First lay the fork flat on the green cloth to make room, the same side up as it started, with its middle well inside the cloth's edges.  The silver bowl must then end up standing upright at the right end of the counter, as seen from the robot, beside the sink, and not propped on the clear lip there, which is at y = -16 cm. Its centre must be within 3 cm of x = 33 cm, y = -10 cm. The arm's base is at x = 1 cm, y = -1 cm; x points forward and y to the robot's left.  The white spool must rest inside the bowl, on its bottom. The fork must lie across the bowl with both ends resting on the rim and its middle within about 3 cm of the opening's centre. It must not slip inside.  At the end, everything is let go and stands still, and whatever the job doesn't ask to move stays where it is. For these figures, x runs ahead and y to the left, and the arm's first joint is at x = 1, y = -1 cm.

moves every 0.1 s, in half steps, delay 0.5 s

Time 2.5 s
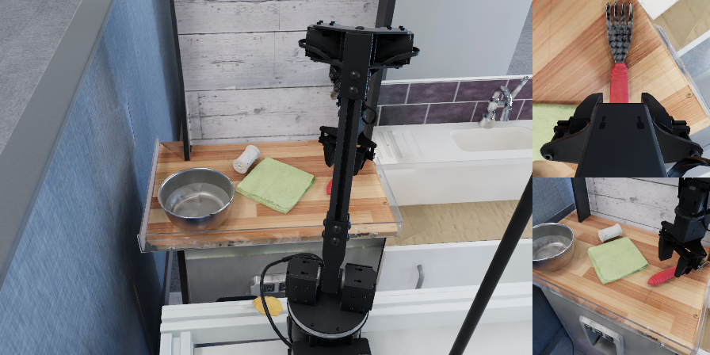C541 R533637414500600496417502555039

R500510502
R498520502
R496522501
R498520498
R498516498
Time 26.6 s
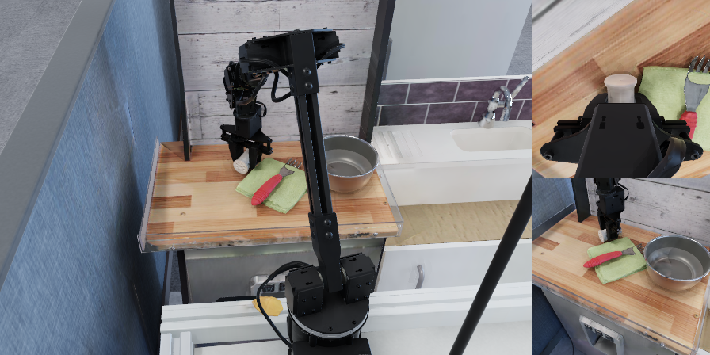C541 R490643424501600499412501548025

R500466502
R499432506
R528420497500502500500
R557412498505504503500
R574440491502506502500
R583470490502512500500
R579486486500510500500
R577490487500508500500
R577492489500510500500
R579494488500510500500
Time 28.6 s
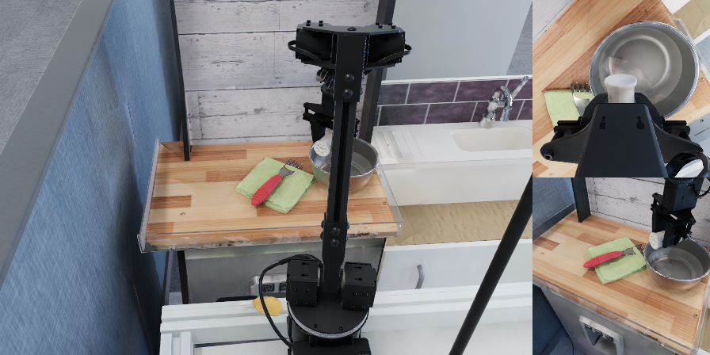C541 R526628418499600497419501558025

R518500499502504500500
R516502497
R510500498
R506498499
R502496502
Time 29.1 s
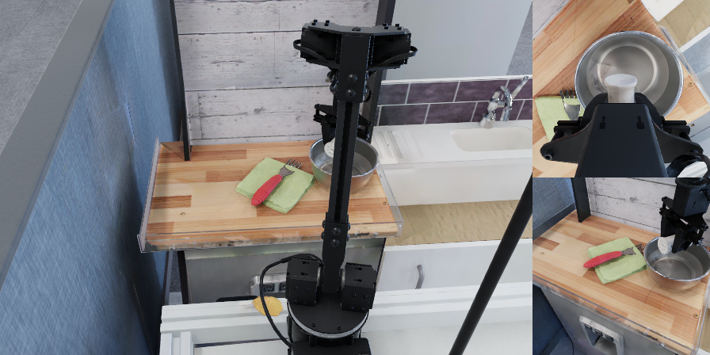C541 R530628417499600497419501559025

R502496502
R502498502
R502498502
R502498500
R502496502
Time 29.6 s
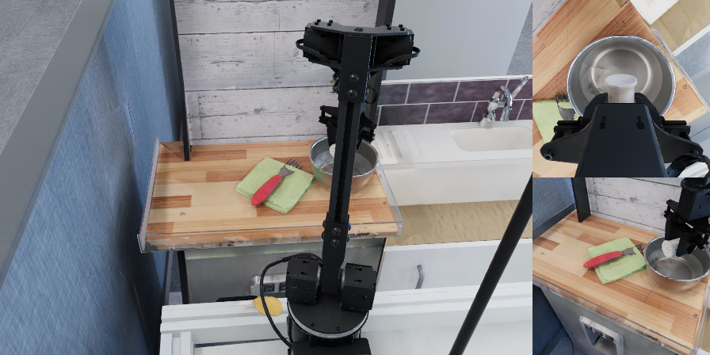C541 R532629416499600498420501560025

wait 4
R502522498
R502538498
R501542496
R501540494
R499526496
R499520496
R500520498
R500522498
R500522498
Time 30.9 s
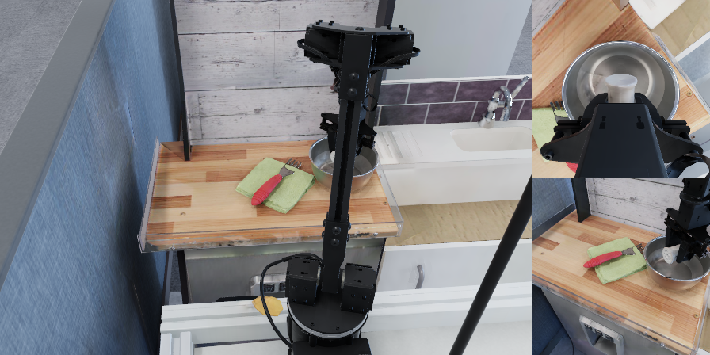C541 R533634417500600500420500560025

R500520498
R499518496
R499518496
R500512498
R500506498
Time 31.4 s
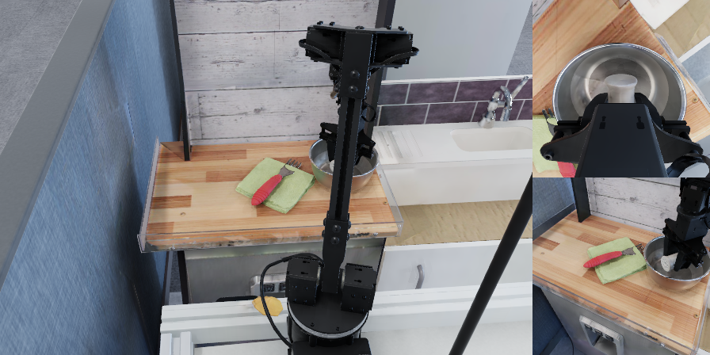C541 R533638417500600500420500560025

hold
hold
R500504498
hold
hold
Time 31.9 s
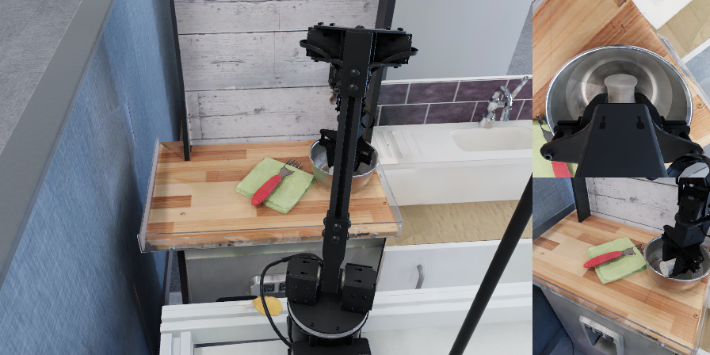C541 R533641416500600499420500560025

R500502498498500500515
R500502498498500500515
R500500500500500500510
hold
hold
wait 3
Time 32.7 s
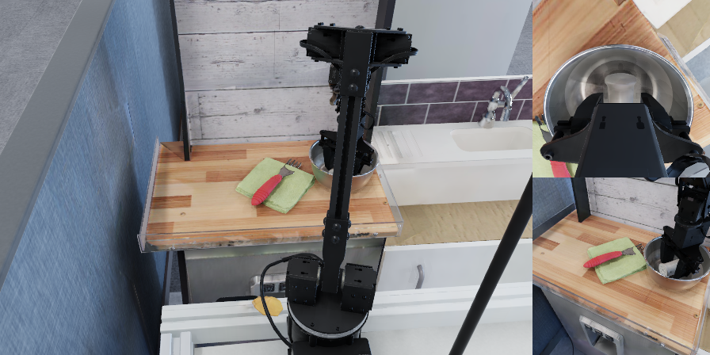C541 R533641416500600499420500560038

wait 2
R498464502
R495428505
R458422493
R425424487506498499500
R411456477502494500500
R413482476500492500500
R421492479
R449494486
R451500486502494500500
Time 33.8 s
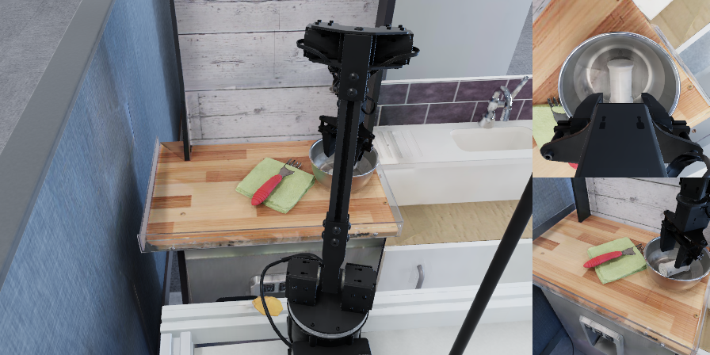C541 R530631415499600498421501561039

R448508483
R446508483
R453506488
R473502495
R485510496
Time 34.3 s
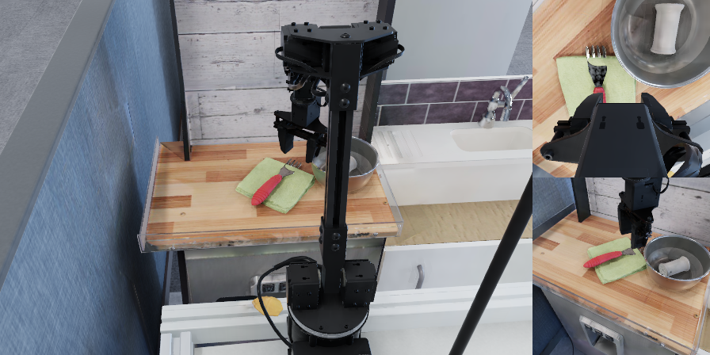C541 R512628410499600497419501559039

R489516498
R489516496
R489514498
R491516497
R491516497
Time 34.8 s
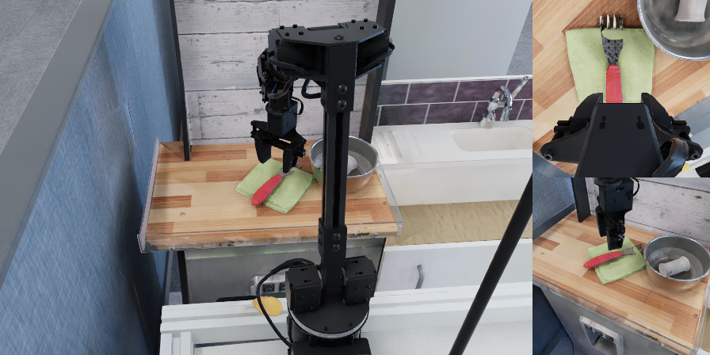C541 R503630407499600497418501558039

R491514497
R491512497
R493508497
R496504499
hold
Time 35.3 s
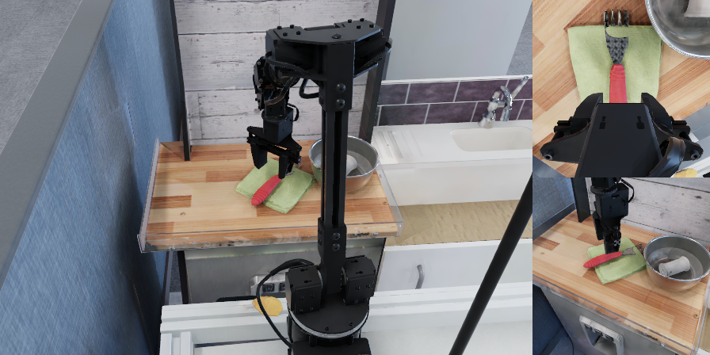C541 R501633407499600498419500558039

hold
hold
R498512502502496498500
R498522500
R500524498
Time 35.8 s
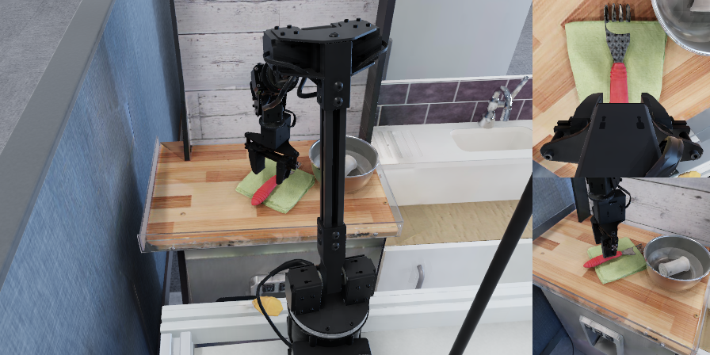C541 R501635406499600498419500558039

R500520498
R500516500500496498500
R500516500
R500516500
R502516500
R502510498
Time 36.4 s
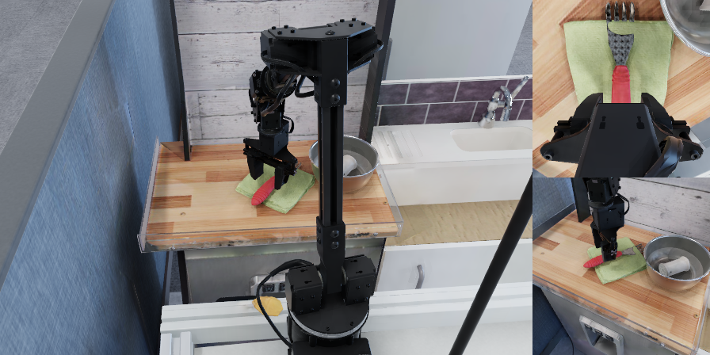C541 R500639407499600499418500558039

R502504498
hold
hold
hold
R500500500500498500493
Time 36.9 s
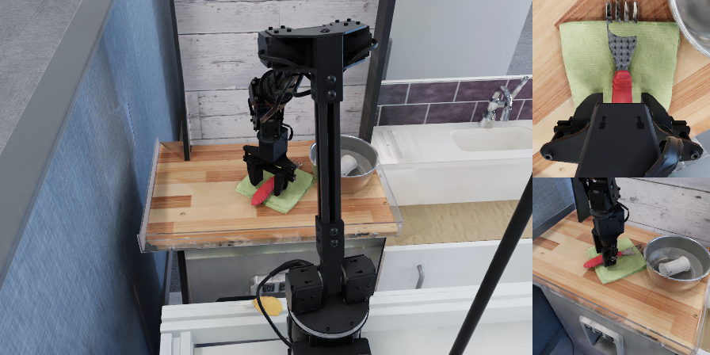C541 R500642407499600499418500557039

R500500502500498500493
R500500502500500500486
R500500500500500500486
R500500500500500500486
R500500500500500500487
R500500500500498500493
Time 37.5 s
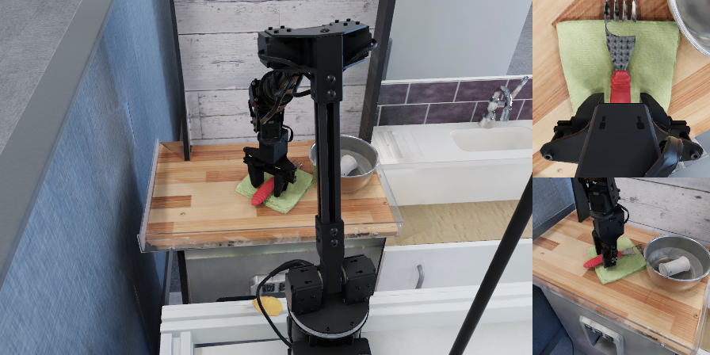C541 R500642406499600498418500557034

R500500500500500500493
R500500500500500500493
hold
hold
hold
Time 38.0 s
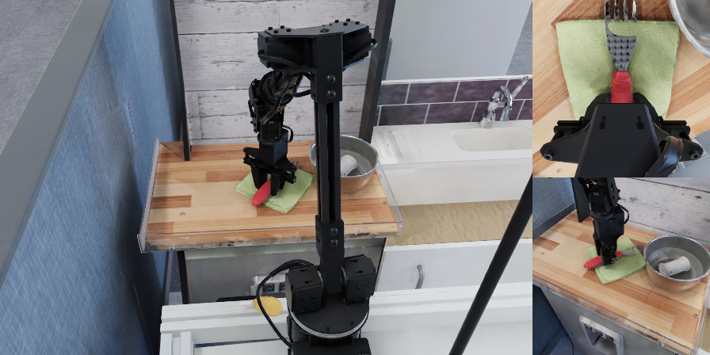C541 R500642406499600498418500557022

R499464504
R497430507
R515406507500506500490
R531392515506512501490
R554430517504520501490
R572470520504526501490
R580488519500528500490
R550494510498518500490
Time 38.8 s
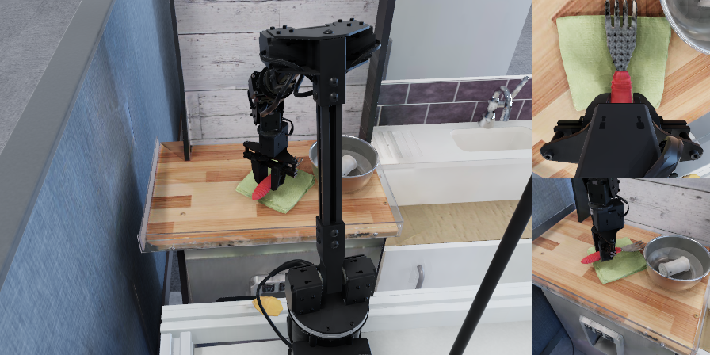C541 R500634406500600495418503557022

R546504508498516500490
R550510510498518500490
R549512512498518500490
R544510509500516500490
R532506507500512500490
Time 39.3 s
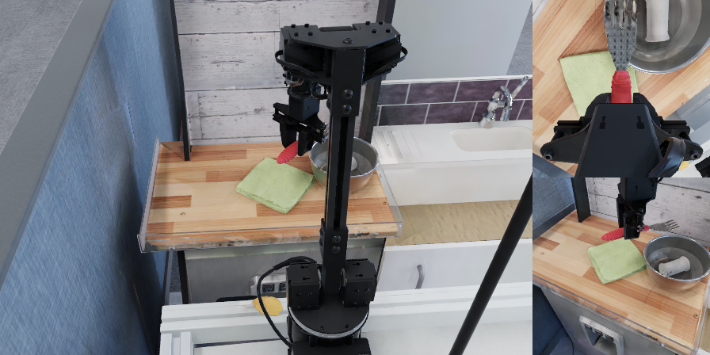C541 R514623411499600500429500570022

R526506508500510500490
R524504508502508500490
R521504506500506500490
R519504507500506500490
R519506505
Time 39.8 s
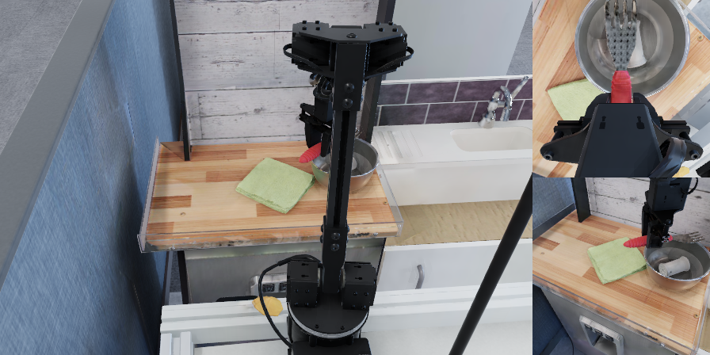C541 R522626412499600497436502577022

R519504505500506500490
R517504505502506500490
R511502504
R507500503
R506498501
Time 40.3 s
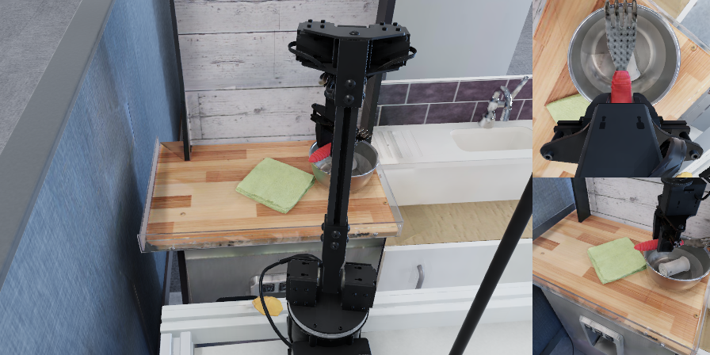C541 R526627413499600497440502580022

R504498501
R504498501
R504498501
hold
hold
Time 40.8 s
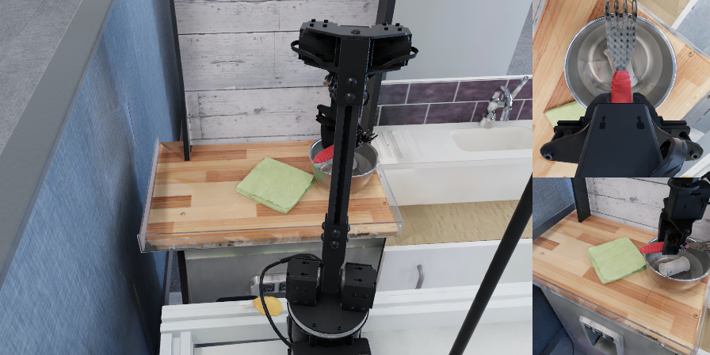C541 R528628414499600498441501581022

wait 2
R501508496
R501512494
R501516492
R499512492
R501514494
R501516496
R499516496
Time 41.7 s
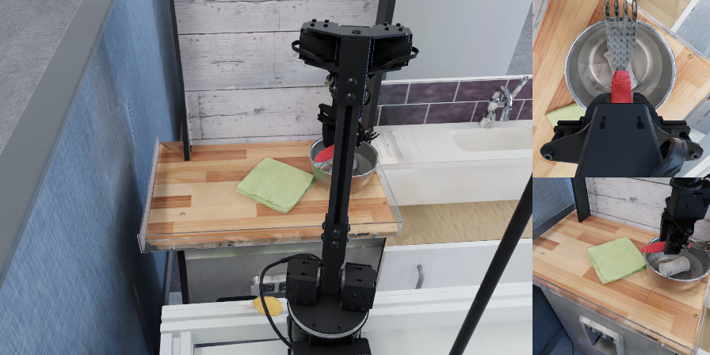C541 R529628415499600500442500581022

R499510496
R500506498
hold
R500504498
R500504498
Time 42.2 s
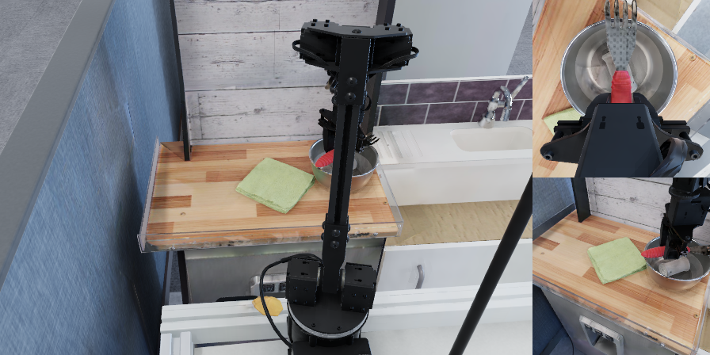C541 R529631414499600500442500581022

R500504498
R499504496
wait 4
R498500500500500502521
R500500500500500500521
R500500500498500500514
hold
hold
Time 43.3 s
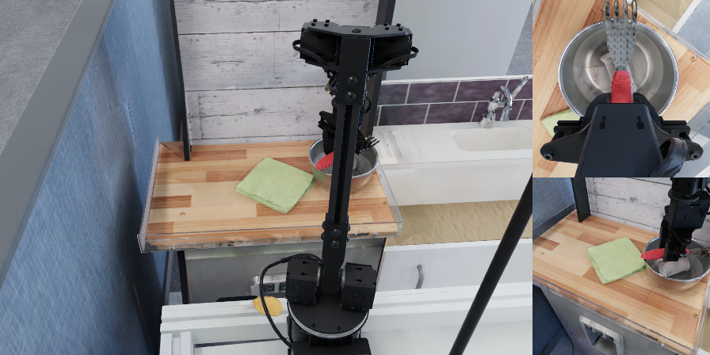C541 R529631414499600499442500581022

hold
hold
hold
hold
hold
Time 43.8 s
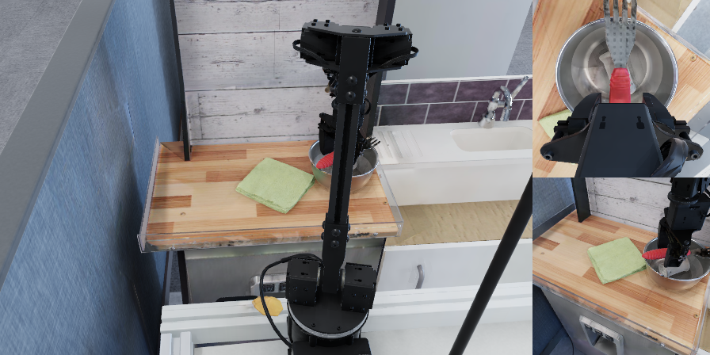C541 R529632413499600499442501581042

hold
R498470502
R499442504
R499426506
R497414507
R497422505
R497432505
R499460504
R498484502
R498494498
R496496499
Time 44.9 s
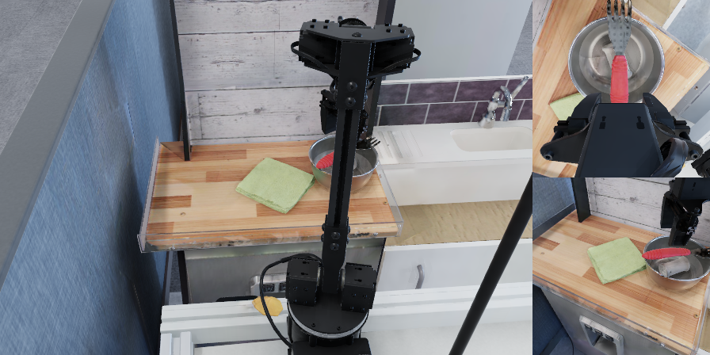C541 R529619414499600496442503581042

hold
hold
hold
hold
hold
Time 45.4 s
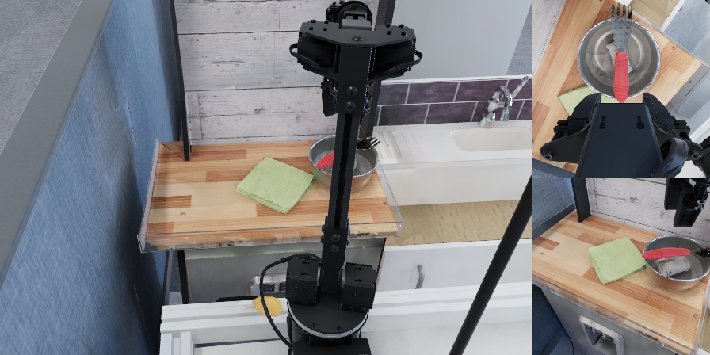C541 R529612414499600497442502581042

hold
hold
hold
hold
hold
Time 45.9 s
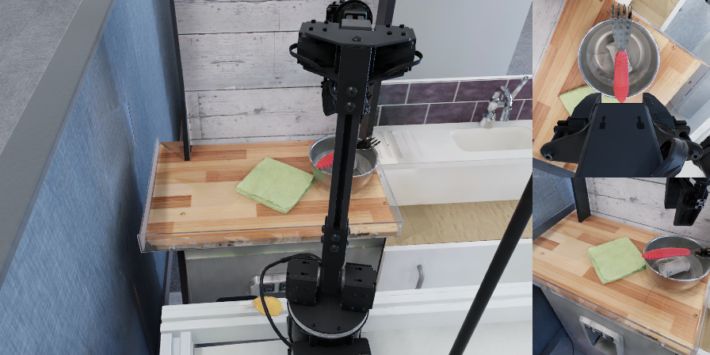C541 R529612414499600497442502581042

hold
hold
hold
hold
hold
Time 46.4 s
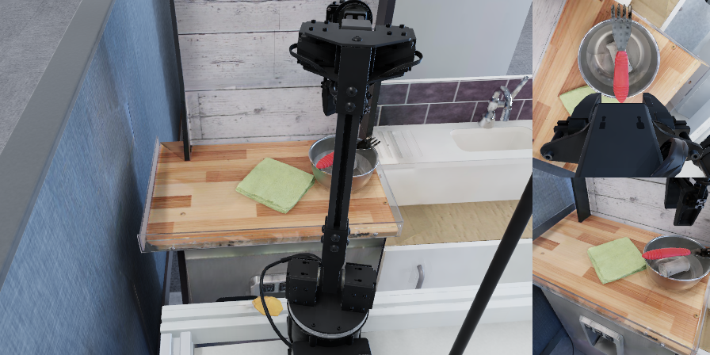C541 R529612414499600497442502581042

done
